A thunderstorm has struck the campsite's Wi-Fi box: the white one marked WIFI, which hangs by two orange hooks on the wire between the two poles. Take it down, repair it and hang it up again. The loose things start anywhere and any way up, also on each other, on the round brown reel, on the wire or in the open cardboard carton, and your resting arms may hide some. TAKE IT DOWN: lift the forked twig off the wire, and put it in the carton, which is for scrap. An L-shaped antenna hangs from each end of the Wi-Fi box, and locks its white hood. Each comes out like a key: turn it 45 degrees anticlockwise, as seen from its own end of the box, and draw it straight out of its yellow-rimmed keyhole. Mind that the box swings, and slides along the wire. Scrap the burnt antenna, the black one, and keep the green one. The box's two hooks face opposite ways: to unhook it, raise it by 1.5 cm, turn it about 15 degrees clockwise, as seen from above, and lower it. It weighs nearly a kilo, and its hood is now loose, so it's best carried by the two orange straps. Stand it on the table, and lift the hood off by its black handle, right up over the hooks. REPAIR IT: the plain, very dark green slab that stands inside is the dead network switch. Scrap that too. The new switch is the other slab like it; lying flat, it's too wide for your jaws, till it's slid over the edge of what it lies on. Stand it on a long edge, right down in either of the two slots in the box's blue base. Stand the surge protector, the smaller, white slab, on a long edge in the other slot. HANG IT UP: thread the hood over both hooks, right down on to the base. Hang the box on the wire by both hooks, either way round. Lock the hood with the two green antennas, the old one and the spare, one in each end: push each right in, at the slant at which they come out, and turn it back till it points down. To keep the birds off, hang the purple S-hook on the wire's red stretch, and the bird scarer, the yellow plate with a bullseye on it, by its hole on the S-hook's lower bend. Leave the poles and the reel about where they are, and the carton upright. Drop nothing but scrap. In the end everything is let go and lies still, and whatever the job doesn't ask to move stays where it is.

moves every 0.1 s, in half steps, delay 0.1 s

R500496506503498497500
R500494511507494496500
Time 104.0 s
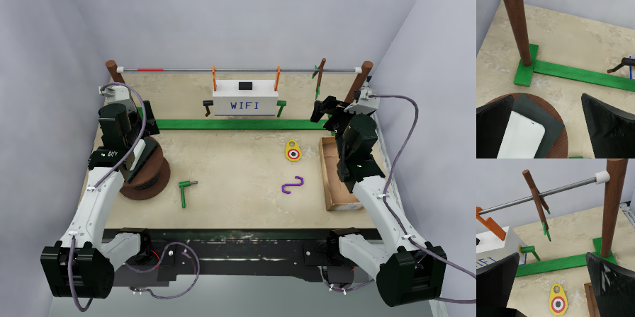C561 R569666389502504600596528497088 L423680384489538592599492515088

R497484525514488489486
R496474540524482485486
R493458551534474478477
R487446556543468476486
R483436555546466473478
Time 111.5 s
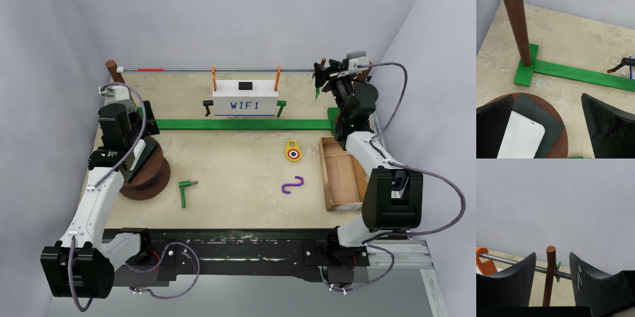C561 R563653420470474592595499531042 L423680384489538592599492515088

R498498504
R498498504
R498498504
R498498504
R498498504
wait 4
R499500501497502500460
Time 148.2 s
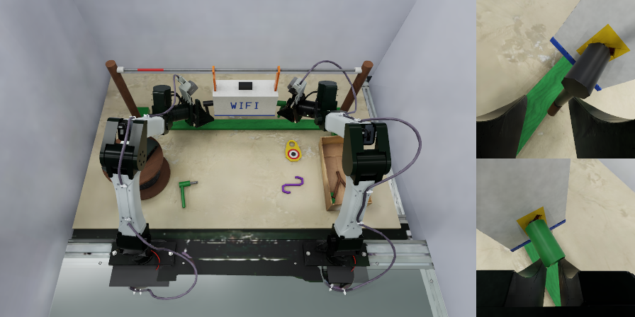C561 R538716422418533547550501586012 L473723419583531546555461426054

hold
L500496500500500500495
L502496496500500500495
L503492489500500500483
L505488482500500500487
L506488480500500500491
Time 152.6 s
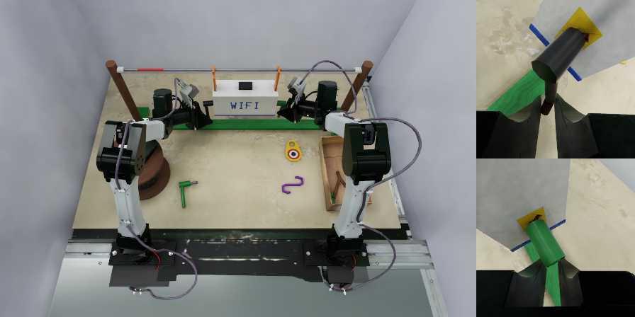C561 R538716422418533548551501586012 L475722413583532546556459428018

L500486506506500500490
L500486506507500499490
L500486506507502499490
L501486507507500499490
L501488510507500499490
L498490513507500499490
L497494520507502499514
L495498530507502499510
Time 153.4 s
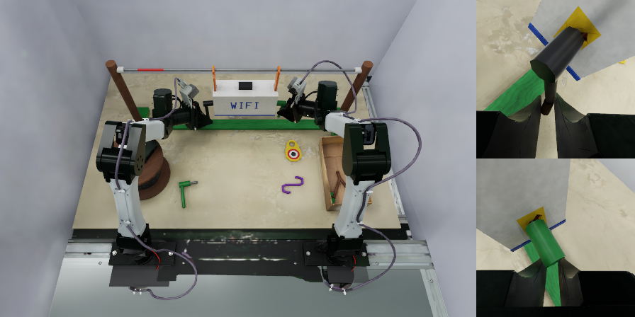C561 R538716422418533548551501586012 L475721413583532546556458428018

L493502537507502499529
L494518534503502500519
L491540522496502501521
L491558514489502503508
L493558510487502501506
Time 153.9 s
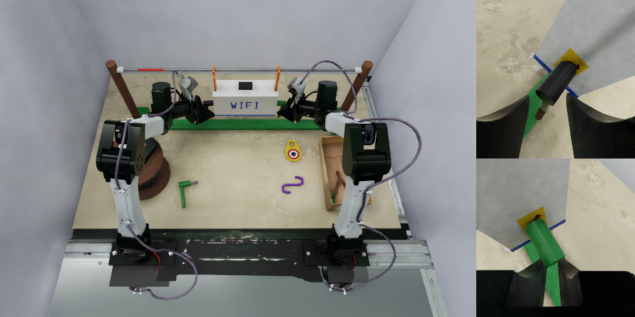C561 R538716422419533548551501586012 L475715419583527549556464425053

L496558504487504501500
L496558501487504501500
L497558500487504501500
L492556497487504501500
L486554494487504501500
L475550488487504501500
L466548482487504501500
L465546481487502501500
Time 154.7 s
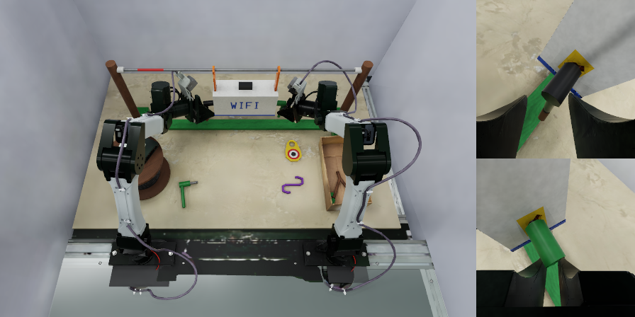C561 R538716422419533548551501586012 L473715420583526548555464425054

L465546478487502504500
L471544472487504504500
L474538472490504504500
L474534472490504504500
L475538474490504504500
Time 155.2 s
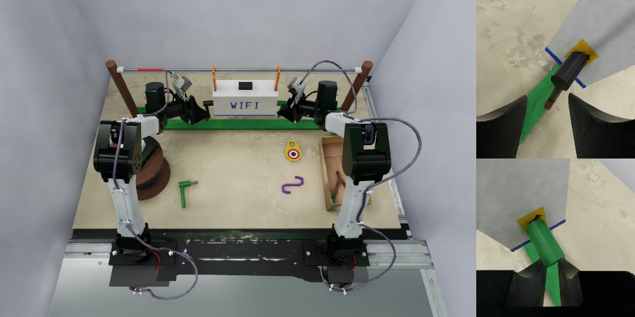C561 R538716422419533548551501586012 L469715418583527549556463425054

L475540477489504503500
L475542474487504504500
L479544475487504504500
L484544477487504504500
L488544478489504503500
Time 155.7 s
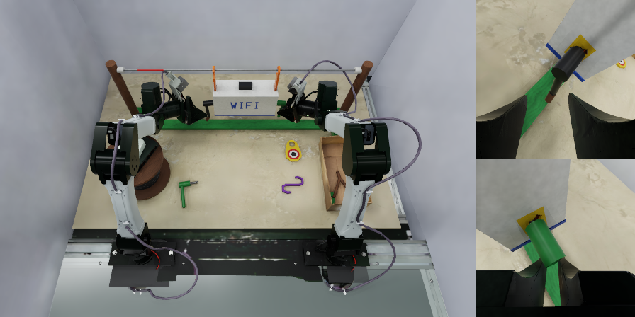C561 R538716422419533548551501586012 L467714418583527549556464425054

L489546480487504504500
L488548481487504504500
L489544483489504503500
L489544483489504503500
L488542484489502503500
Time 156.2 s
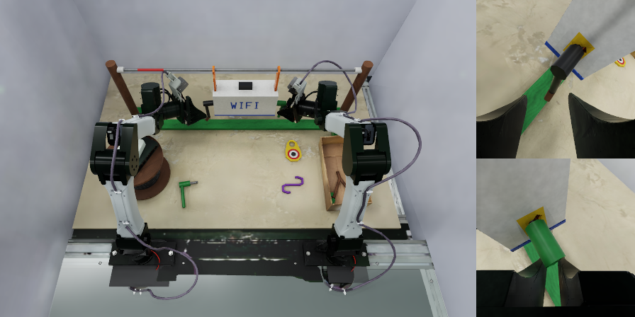C561 R538716422419533548551501586012 L467714417583527548555463425054

L488542484489502503500
L488544484489502503500
L488544484489502503500
L488544484489502503500
L488542484489502503500
L488542484489502503500
L489540486489502503500
L493538487491502503500
L493536487491504503500
L493536487491504503500
L495534489491504503500
L495534489491502503500
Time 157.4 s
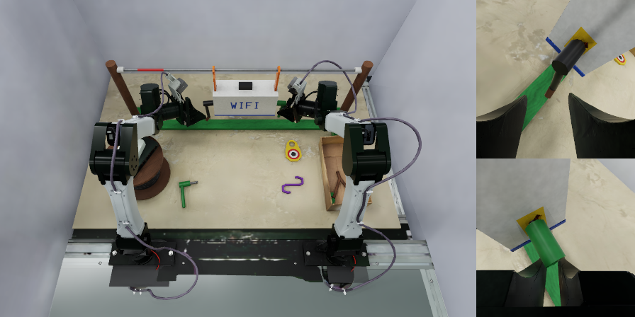C561 R538716422419533548551501586012 L466715416583528548555463425054

L493534490490502501500
L493534490490502501500
L493534490490502501500
L493534490491502503500
L495534489490502501500
L493534490490502501500
L493534490490502501500
L493534490490502501500
L493534490490502501500
L493534490491502503500
L495532491491502503500
L497530491493502501500
L499528493493502501500
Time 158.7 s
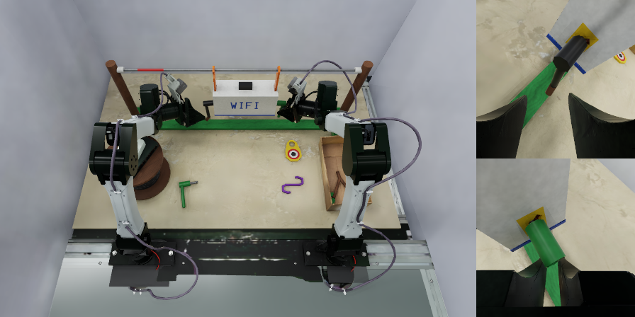C561 R538716422419533548551501586012 L466716416583529547555462426054

L499526493493502501500
L499526493493502501500
L499526493493502501500
L499526496
L499524496
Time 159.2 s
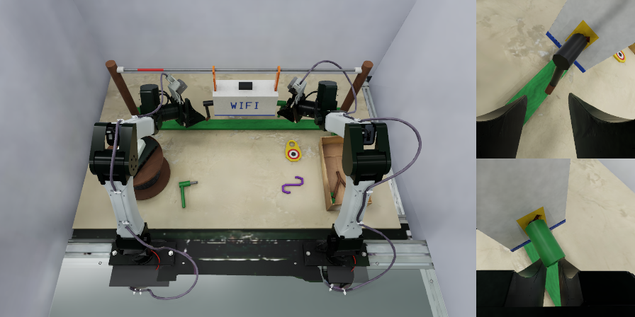C561 R538716422419533548551501586012 L466716415583529547555462426054

L499524496
L499524496
L499524496
L499524496
L500524497
L500524497
L497524497
L500524497
L500524497
L500524497
L499524496
L499524496
L499522499
L499522499
L499522499
L499522499
L503522500
L506522503
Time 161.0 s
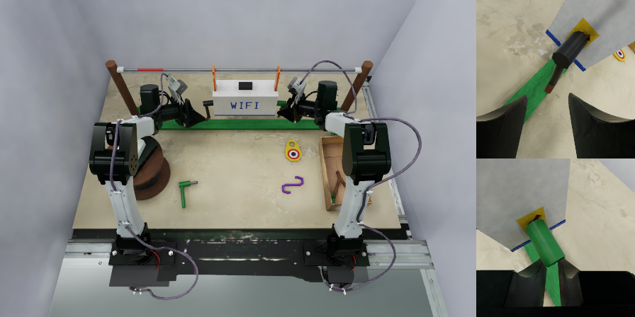C561 R538716422418533548551501586012 L466717415584529546555462426054

L514524509
L524526513
L531524518
L533516523
L535506528
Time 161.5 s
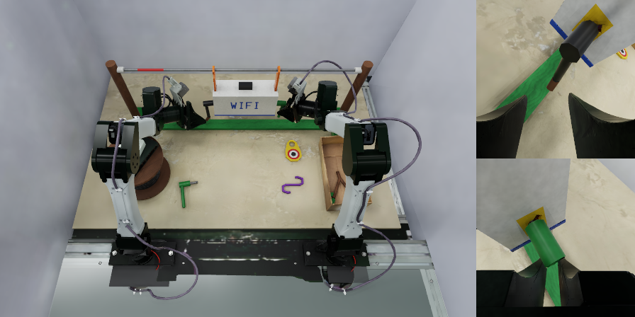C561 R538716422418533548551501586012 L468721415584531544554459426054

L529502530504494502500
L523502530504492502500
L522506529503492500500
L522506529501494501500
L521506527
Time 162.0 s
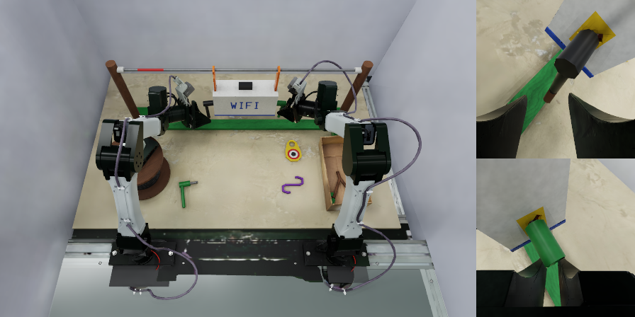C561 R538716422418533548551501586012 L471722417584531545554460426054

L519504526501494501500
L515504522
L512504519
L509504519
L509502519
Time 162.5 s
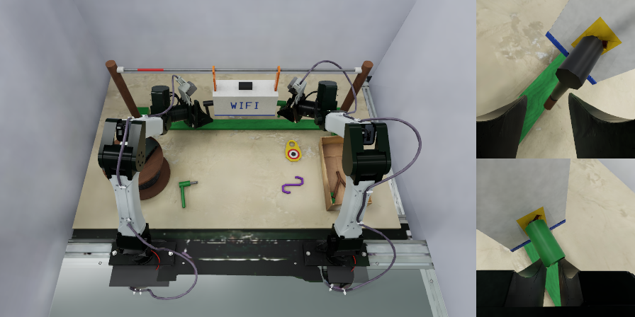C561 R538716422418533548551501586012 L472722418584531545554460426054

L509502519
L509502519
L510502516
L505500509
L503498506
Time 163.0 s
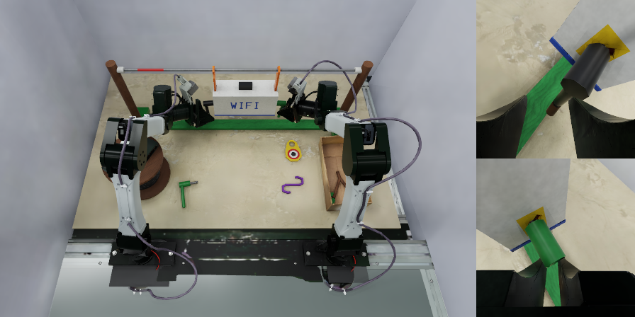C561 R538716422418533548551501586012 L474723419583531546556461427054

L498498504
L498498504
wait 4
L499498499500500500495
L500496494500500500495
L502492487500500500483
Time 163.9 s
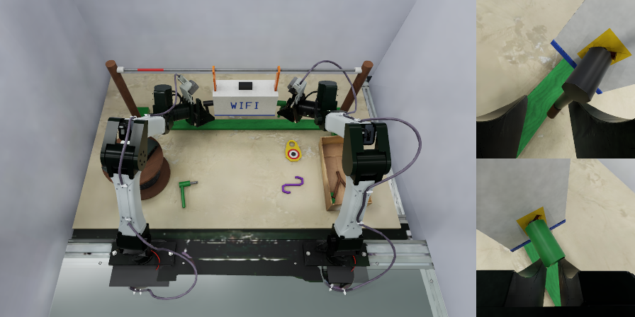C561 R538716422418533548551501586012 L474723420583531547556461427050

L505490482500500500487
L505488479500500500491
L505486473500500500486
L505482470500500500487
L505472470501500499491
